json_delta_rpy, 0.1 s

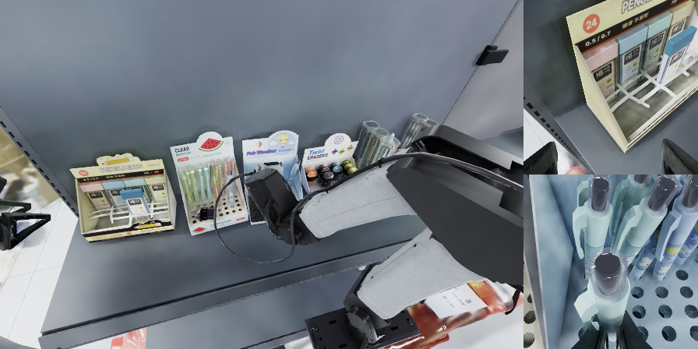R 326 -119 71, 83 -4 -56, -6 -100 -2, 9. L 335 377 156, 64 -55 -54, -65 -76 1, 67. Camera -83 -4 562, 70 -18 -69, -25 -97 0

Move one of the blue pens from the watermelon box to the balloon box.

{"right": {"grip": 0.22}, "left": {"grip": 0.67}}
